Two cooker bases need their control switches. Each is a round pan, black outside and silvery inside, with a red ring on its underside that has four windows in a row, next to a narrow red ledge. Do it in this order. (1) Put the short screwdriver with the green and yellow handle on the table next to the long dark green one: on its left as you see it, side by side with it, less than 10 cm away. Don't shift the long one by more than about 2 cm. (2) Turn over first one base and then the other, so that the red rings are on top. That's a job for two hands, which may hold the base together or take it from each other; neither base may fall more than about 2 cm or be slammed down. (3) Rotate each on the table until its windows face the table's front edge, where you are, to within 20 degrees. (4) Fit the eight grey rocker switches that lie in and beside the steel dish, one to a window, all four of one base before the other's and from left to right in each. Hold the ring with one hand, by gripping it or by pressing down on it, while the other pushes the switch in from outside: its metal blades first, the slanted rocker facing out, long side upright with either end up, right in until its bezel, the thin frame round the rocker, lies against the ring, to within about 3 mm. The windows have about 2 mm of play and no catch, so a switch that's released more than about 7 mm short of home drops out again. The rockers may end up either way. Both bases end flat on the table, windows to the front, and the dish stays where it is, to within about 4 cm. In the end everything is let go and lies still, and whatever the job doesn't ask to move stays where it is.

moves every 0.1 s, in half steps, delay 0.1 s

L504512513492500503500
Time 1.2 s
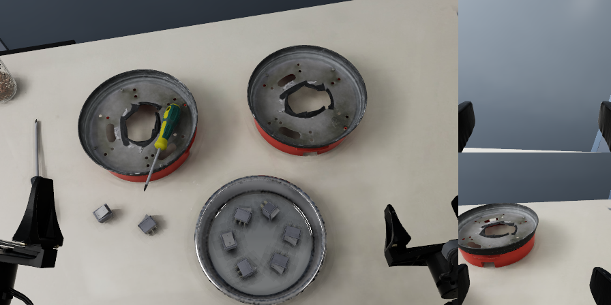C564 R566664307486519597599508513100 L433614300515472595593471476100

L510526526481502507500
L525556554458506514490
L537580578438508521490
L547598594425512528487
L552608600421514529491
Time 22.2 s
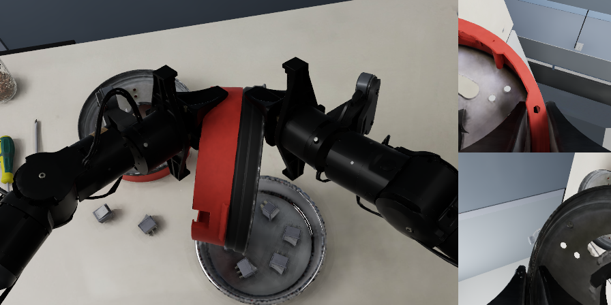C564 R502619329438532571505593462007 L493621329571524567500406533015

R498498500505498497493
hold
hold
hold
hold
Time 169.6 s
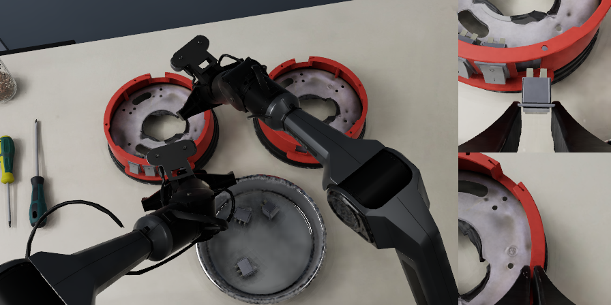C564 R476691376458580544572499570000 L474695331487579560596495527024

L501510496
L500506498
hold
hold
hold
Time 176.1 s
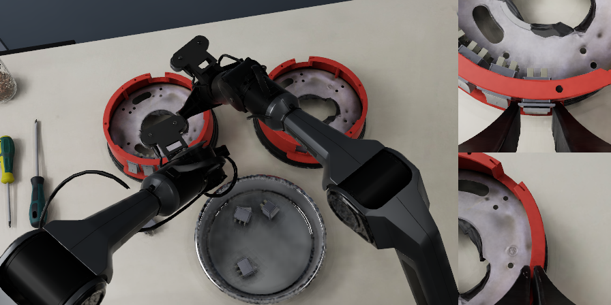C564 R476691376458580544571499570000 L470698337478587544588498548032

L505496507
L505494505
L505496505
L505496505
L509494493502504498500
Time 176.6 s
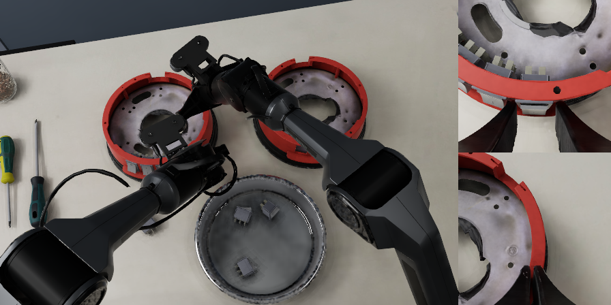C564 R476691376458580544571499570000 L470698338478587543588498548031

L512492484500506498500
L515494478500508500500
L515492478500508500500
L515492480500508500500
L516492484502508498500
L514494486502506498469
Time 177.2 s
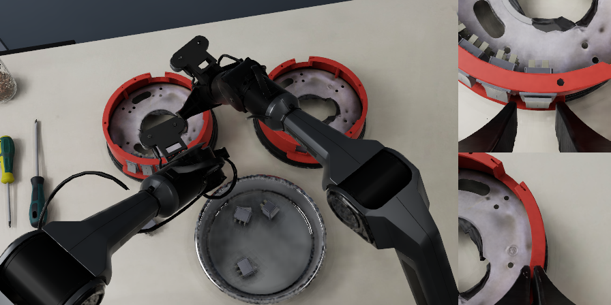C564 R476691376458580544571499570000 L470697336478588543588499547031

L514494488502504498469
L513494492502504498484
L507494491
L505494493
L503496494
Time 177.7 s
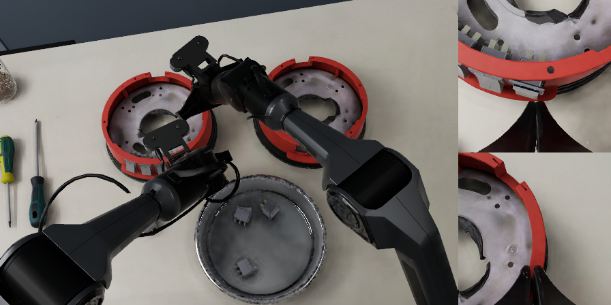C564 R476691376458580544571499570000 L471697335479587544589498545000

L500496500500498500500
L499498508502496498500
L496498512502494498500
L496498514
L498498516
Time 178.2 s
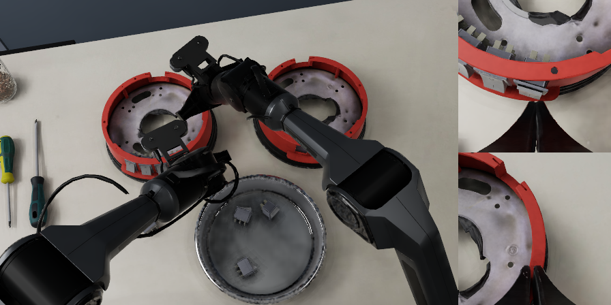C564 R476691376458580544571499570000 L471697335479587544588497547000

L496500514
L497502510
L497504508
L497504506
L497504506
L497506506
L497506504
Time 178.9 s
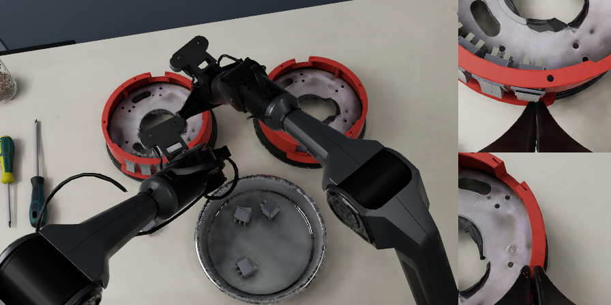C564 R476691376458580544571499570000 L471696337479587545588496548000

L498504502
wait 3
R500492500 L508496489
R500482500 L515492478498502500500
R506454503 L532484458494516501514
R513426508500502502500 L551476441490528501508
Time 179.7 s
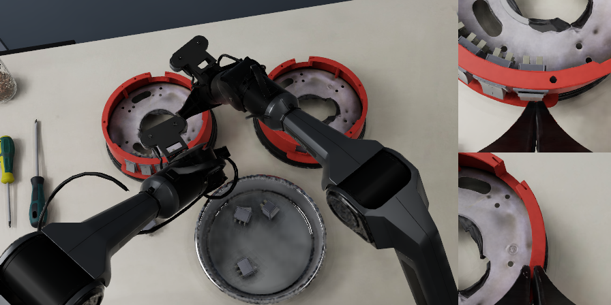C564 R477691376460581542572499570000 L471696335479587544588498547004

R533400513503506505514 L572472432484550500512
R549374521509510509511 L581474429480566501508
R575350529518516517520 L585476431478578501517
R590336531523520520513 L586474434480584499512
R592338532527520522520 L587476440484582496517
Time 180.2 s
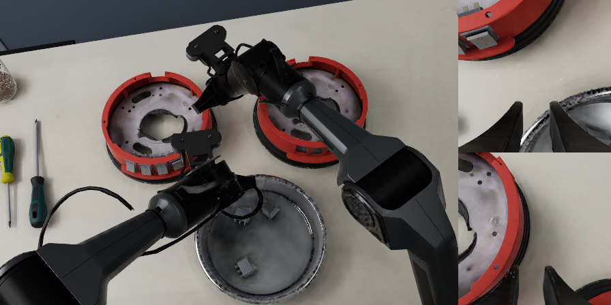C564 R491682374466585540577500564023 L485692323495593536600504504026

R588344535529520522515 L587478444487580494513
R562364531529516520509 L571498458491562493509
R540380528527512520500 L557516472495546491500
R515400524524506518500 L540524486499524492500
R501412522522504515500 L525532492501512494500
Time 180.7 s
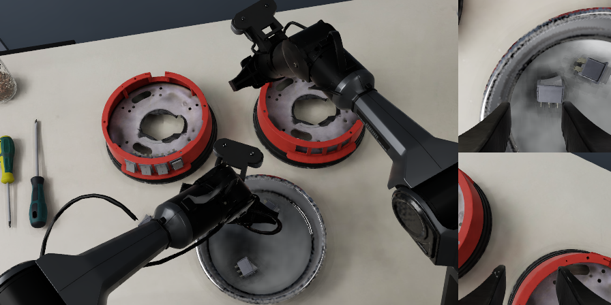C564 R506670376467582547583500556040 L497692316510595528593501464041

R493418521522502515500 L515526492
R491418521522502513500 L511516492
R491418523522502513500 L511506492
R491416523522502513500 L511504492
R491428519518502513500 L511504492
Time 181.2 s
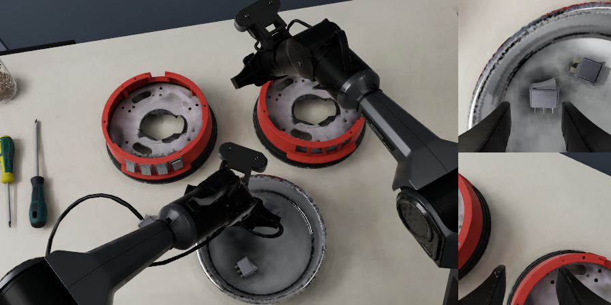C564 R506666377466579550583500556040 L497695316510595528593501463041

R494450513513500510500 L511504492
R499476508505500505500 L509502493
R499494504 L507502495
L502500498
R500506498
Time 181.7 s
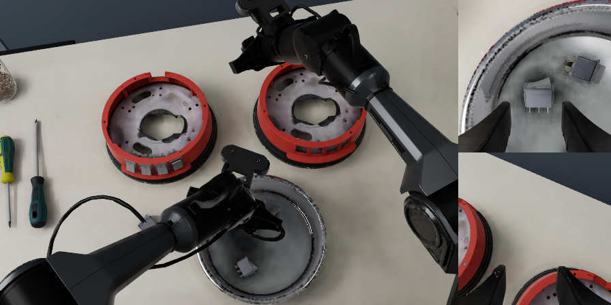C564 R505659380463574555583501555040 L498696315512595528593500462041

R500506498
R500506498
R500506498
R500506498
R500506498
R500506498
R500504498
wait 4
R500502500 L502508500
R500502502 L502516500
L502532500
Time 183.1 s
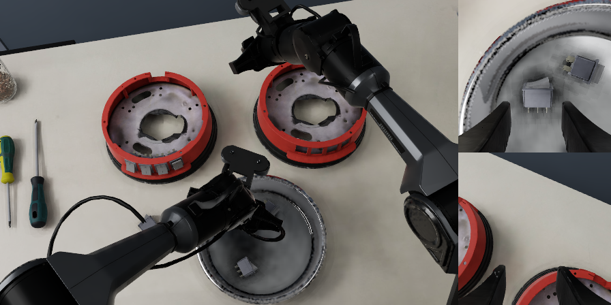C564 R505660379463575555583501556040 L499696315512595528593499462041

L502546502
L502554502
L501556504
L501544504
L499534504
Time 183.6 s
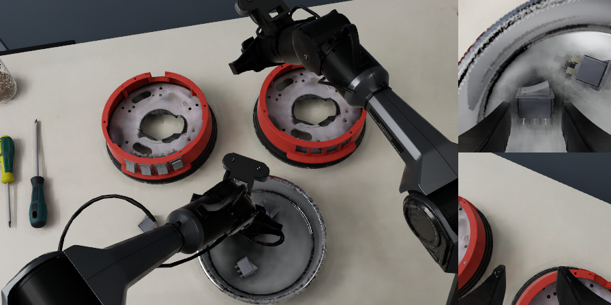C564 R505660379463575555583501556040 L499705315513595528593498463041

L499520504
L498512502
L498508502
L498508502
L498508502
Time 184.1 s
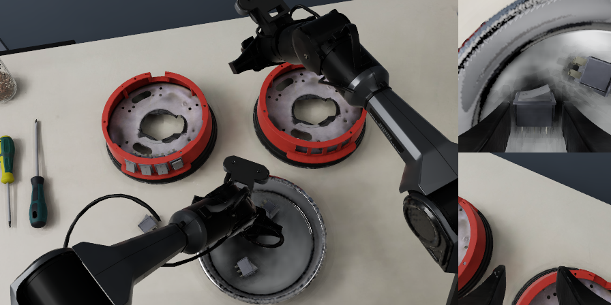C564 R505660379463575555583501556040 L499707315513595528593498463041

L498506502
L498506502500500502460
L500504500500500502460
L500502500500500500474
L500500500500500500475
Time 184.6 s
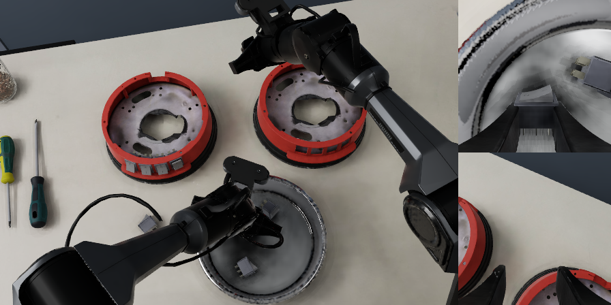C564 R505660379463575555583501556040 L499707316512595528593499463025

L500502500500500500475
L500502500500500500475
L500486500
L500472500
L496444497504506503490
L494418497507510505490
R497502479498496502500 L491412495519530511490
R496504461493492503500 L485418492528548518490
R490506416485482508500 L478434487537564525490
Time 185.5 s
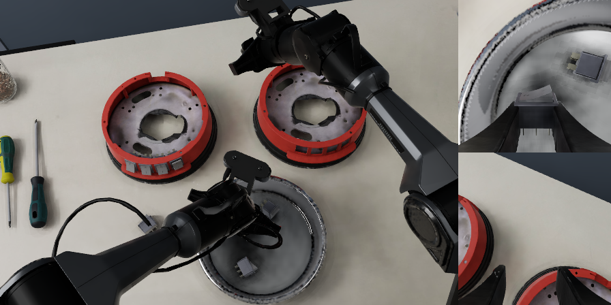C564 R505661377462576552582502557040 L497696315511594533587507452025

R483500380478474513500 L472448484540572530490
R481498354473466518500 L472452484540576528490
R481500340473464520500 L476450486540578528490
R480502333472464524500 L476448486542578528490
R480502331474464527500 L476448484542578528490
